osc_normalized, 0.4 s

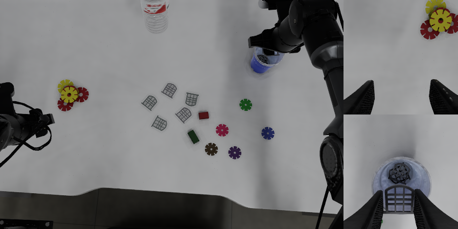R 469 -232 124, 19 3 -98, 17 -99 0, 29. L 240 295 143, 23 10 -97, 36 -93 -1, 57. Camera 104 -22 874, 24 2 -97, 7 -100 0

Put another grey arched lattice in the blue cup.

[0.040, -0.010, -0.185, -0.013, 0.082, 0.002, 0.64, 0.000, 0.000, 0.000, 0.000, 0.000, 0.000, -0.14]
